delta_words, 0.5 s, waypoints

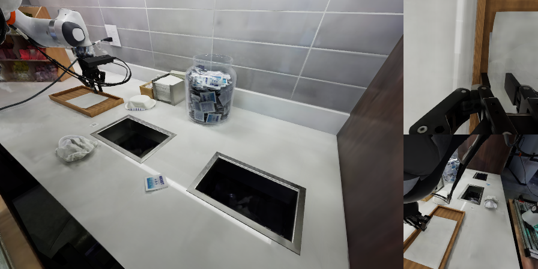R -556 354 839, 0 100 -1, -44 -1 -90, 26. Camera 398, 2 61 79, 100 -2 0

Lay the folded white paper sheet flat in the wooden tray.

R left 8 up 106 near 33 tipaway 0 open 62
